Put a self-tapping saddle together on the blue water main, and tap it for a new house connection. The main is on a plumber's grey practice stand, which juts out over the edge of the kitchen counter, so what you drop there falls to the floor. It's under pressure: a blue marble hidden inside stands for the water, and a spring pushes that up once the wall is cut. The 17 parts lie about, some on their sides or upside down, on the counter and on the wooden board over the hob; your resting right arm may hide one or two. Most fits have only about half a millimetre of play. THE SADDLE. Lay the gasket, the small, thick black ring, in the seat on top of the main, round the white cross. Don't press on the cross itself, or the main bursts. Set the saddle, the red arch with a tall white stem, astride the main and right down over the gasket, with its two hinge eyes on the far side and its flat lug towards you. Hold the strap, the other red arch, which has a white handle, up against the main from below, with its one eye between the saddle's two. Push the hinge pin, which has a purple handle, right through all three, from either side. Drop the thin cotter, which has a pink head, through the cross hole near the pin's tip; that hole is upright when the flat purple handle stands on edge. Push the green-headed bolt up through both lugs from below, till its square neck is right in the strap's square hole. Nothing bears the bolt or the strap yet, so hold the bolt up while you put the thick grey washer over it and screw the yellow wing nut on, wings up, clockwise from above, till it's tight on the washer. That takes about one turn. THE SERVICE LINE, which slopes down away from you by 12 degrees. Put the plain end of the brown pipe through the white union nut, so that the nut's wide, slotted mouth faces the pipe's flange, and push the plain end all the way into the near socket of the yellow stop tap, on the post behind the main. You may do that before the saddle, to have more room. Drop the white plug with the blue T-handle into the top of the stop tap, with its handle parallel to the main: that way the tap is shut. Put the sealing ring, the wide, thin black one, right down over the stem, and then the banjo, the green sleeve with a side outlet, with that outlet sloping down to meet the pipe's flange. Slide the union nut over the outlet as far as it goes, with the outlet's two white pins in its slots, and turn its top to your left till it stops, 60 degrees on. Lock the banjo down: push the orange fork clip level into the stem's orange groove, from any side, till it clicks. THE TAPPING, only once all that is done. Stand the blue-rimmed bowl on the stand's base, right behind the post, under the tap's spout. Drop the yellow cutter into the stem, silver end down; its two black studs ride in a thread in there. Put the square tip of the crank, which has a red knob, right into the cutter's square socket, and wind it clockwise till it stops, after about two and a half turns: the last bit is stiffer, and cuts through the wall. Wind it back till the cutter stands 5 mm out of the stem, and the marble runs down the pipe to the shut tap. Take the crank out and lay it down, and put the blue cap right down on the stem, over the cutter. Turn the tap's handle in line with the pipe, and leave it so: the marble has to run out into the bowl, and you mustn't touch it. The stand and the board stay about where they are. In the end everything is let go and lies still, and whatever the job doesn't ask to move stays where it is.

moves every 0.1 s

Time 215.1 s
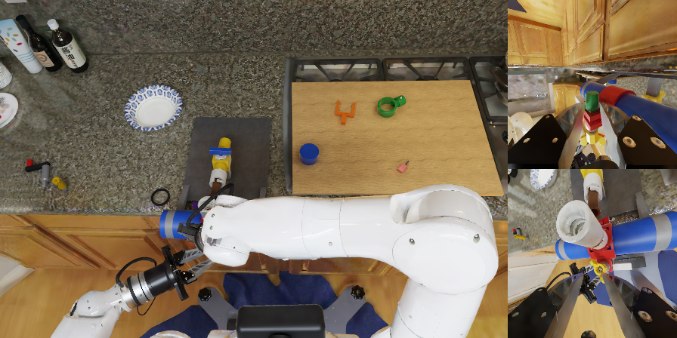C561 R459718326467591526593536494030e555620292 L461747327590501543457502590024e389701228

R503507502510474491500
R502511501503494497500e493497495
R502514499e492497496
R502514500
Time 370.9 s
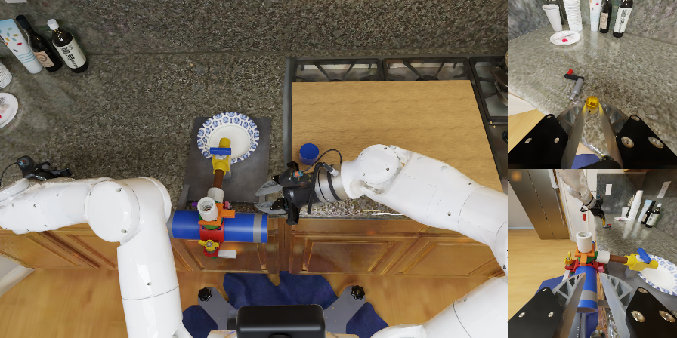C561 R491710347414550504505500600023e594632287 L343735382467570563589500546022e441650317

R534498516 L513471490502501500490
R534499516 L518470489
R535499516 L518470487502501499490
R521499511 L510481492
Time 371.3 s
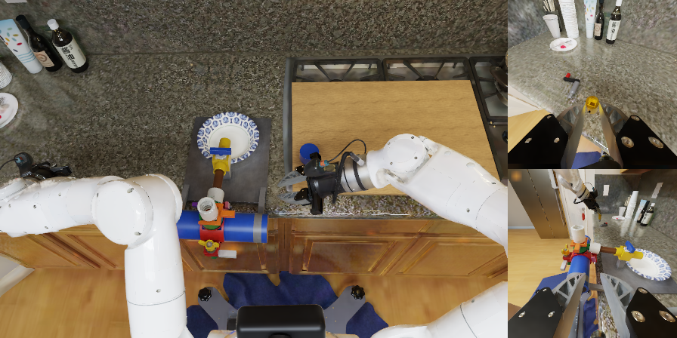C561 R504710353414550505505500600023e598635286 L350724379469569566590498544022e448643314

R521500511 L509481491e514496498
R528500511 L516476489501501499490e520495497
R535501516 L518468488503502500490
R522500510 L508481490
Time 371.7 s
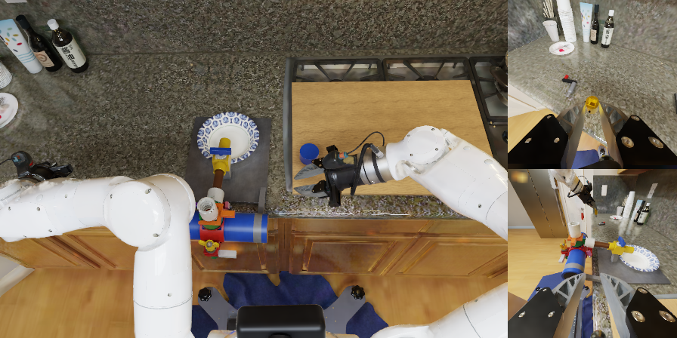C561 R514710357414550505505500600023e600637286 L356715375471567568590496543022e455640312

R508500504 L510481491
L516476489501501499490e519495494
L519467489503502499490e521494493
L508481491
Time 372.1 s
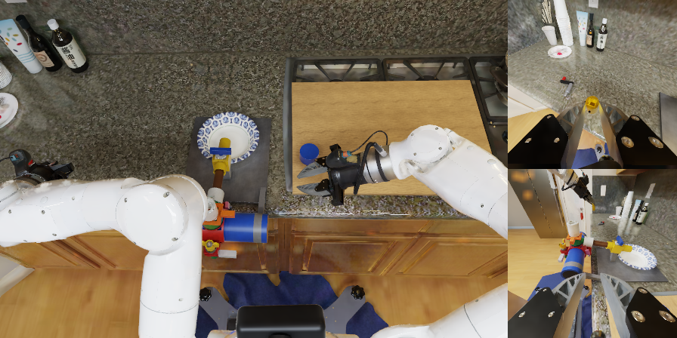C561 R515710357414550505506500600023e601638286 L363706372473566570591494541022e461637310

L509480491
L516475489502501500490
L519467489504501500490
L510481492e512500497
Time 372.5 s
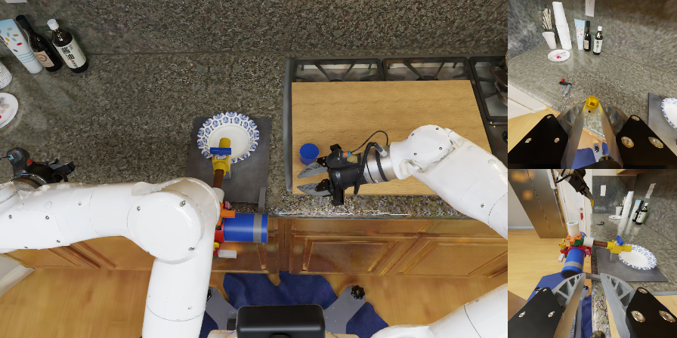C561 R515710357414550505506500600023e601638286 L369697368474565572592493539022e467634306

L511481493501501500490e511500497
L515477489501501500490
L518467488503501499490
L510480492
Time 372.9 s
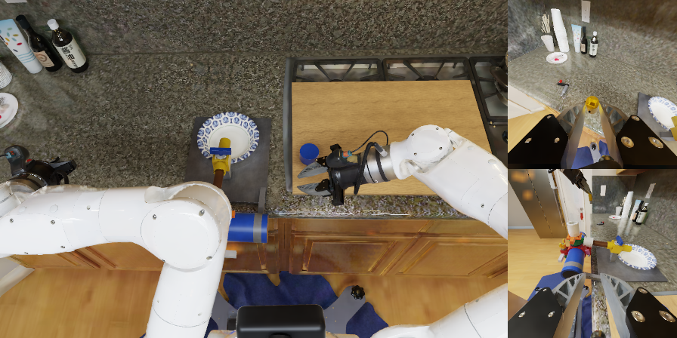C561 R515710357414550505506500600023e601638286 L375689365476564573592491538022e472633303

L502491497506486484490
L501499499510472468490
L501499500512468462490
L501501500512468462490e497492492
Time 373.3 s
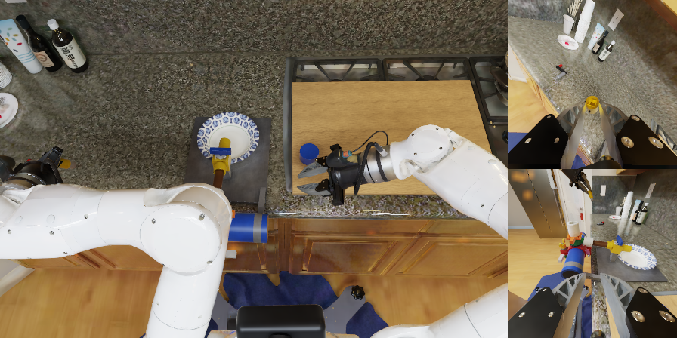C561 R515710357414550505506500600023e601638286 L375687365475563574558449563022e472631301

L500500499512468462490e495481479
L504501499512469461490
L506502500512469460490
L509503501514465454490e481466449
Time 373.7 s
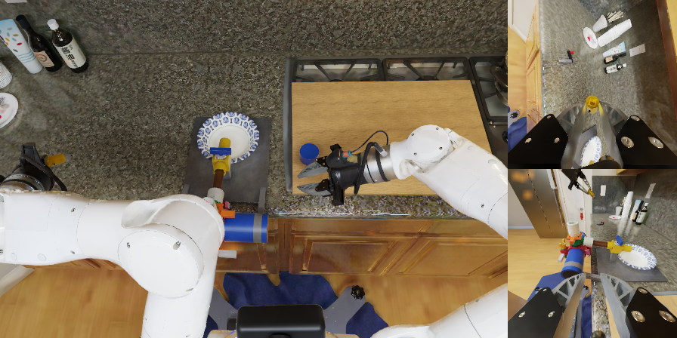C561 R515710357414550505506500600023e601638286 L372686364472562574506425565022e469622290

L512504501515461447490e474465439
L517505501518457440490e470467435
L524505503519457436490e470474439
L528506504520458436490e474482448
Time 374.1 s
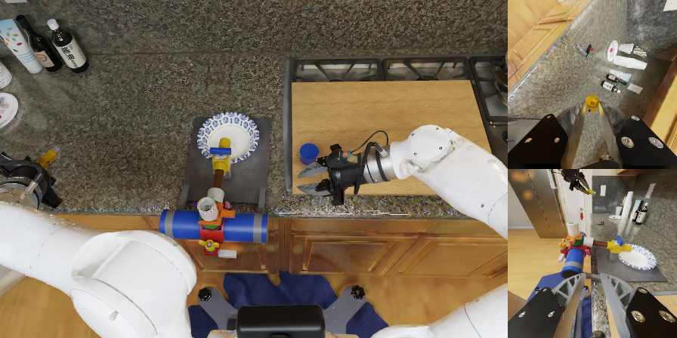C561 R515710357414550505506500600023e601638286 L370686363471562573434432532022e461614274

L525503505519461442490e479488459
L517501504515466452490
L507500502512469460490
L503500501512469462490
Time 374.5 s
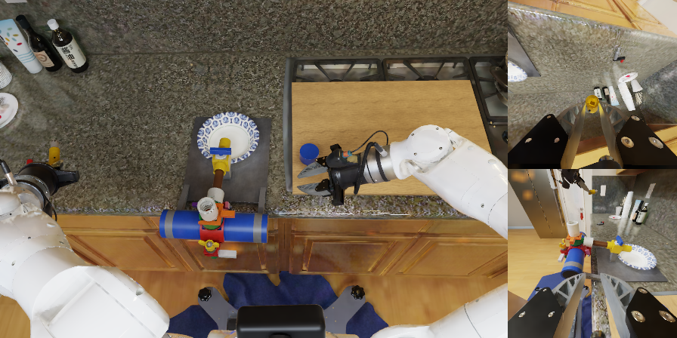C561 R515710357414550505506500600023e601638286 L375687364476563574403491476022e455611263

L502499500512469463490
L502501499511469462490
L502501499511469462490e495499492
L501500500511468463490e499500496
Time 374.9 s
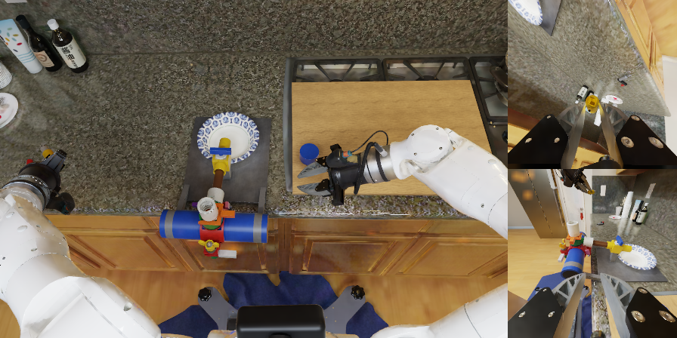C561 R515710357414550505506500600023e601638286 L375687364476563574437548439022e454611261

L502500500511469463490
L502501499511469463490
L500501498511468463490
L499502498511468462490
